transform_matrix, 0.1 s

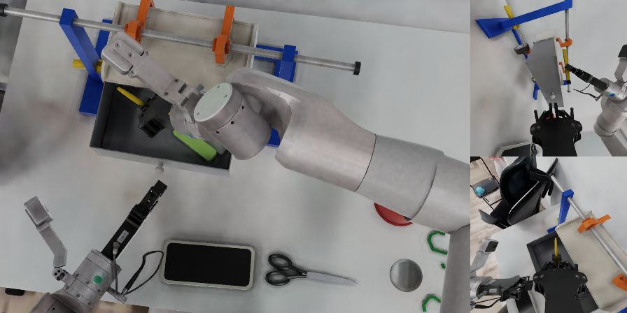R 426 191 208, 28 58 -77, 89 -46 -1, 7. L 311 162 138, 89 -44 -8, 0 -18 98, 6. Camera 129 14 1100, 25 3 -97, 13 -99 0
right matrix: 0.357 0.890 0.283 0.426 0.677 -0.455 0.578 0.191 0.644 -0.015 -0.765 0.208; gripper: 0.007
left matrix: 0.451 -0.003 0.893 0.311 0.879 -0.175 -0.444 0.162 0.158 0.985 -0.076 0.138; gripper: 0.006

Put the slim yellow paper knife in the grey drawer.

right matrix: 0.325 0.906 0.271 0.426 0.695 -0.423 0.582 0.205 0.642 -0.001 -0.767 0.183; gripper: 0.000
left matrix: 0.451 -0.006 0.892 0.311 0.878 -0.174 -0.445 0.162 0.158 0.985 -0.073 0.138
